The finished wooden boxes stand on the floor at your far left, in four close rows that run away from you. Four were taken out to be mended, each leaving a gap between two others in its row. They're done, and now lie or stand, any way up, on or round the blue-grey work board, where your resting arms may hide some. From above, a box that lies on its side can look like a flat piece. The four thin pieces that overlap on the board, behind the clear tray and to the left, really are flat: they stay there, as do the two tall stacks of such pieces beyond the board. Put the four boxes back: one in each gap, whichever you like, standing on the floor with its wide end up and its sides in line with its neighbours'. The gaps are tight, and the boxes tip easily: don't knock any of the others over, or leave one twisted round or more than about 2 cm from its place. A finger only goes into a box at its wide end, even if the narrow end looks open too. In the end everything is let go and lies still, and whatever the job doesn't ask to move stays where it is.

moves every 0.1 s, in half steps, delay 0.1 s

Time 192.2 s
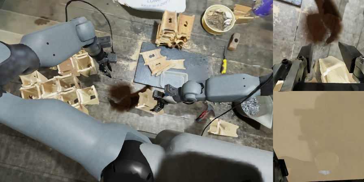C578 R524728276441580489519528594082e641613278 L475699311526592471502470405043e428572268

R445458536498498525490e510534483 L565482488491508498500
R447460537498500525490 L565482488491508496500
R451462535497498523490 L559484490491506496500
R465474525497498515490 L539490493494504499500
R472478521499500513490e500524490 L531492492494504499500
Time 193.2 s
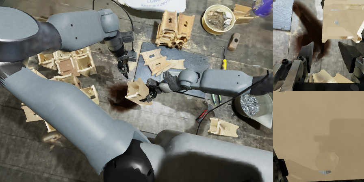C578 R507716286422560484508535593082e640623274 L496693308526588460494460409043e438569281

R489488507499500504490e502518489 L508498498
R487486507499498506490e503522487 L512496497498500499500
R486486510499500506490 L516496496
R488488511499500506490 L514496497498502500500
R489488507 L510498498
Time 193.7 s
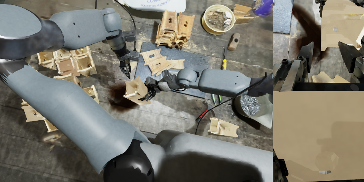C578 R505714287420557483505536593082e639626273 L499693308527587459493459409043e439569283

R493492504 L506498499
R495492503e503508495
R494492501e503508495
R497494503
R501496504
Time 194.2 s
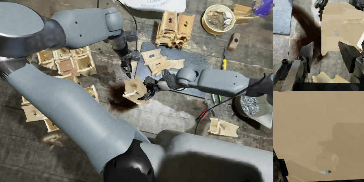C578 R504713288419556482505536593082e639627272 L499692308526587459493459409043e440568283

R500496502
R500496502
R498496500
hold
hold
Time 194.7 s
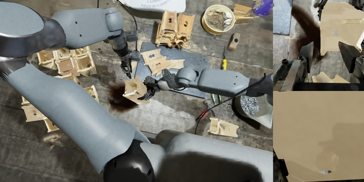C578 R504713288419556483505536593082e639627272 L499692307526587458493459409043e440569284

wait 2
L501508496498500499500
L502518491
L503534487498502499500
L508544484498502499500
Re506512490 L509548479
Re505514488 L511546479
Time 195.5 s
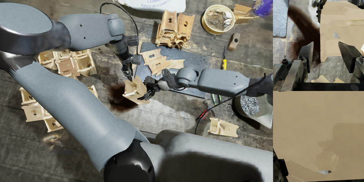C578 R504713288419556483505535593082e639627272 L501699304527586456492457410043e441572286

L509538479
L510532481
L507526488498502500460
L508520490498502500460
L503512497500500500468
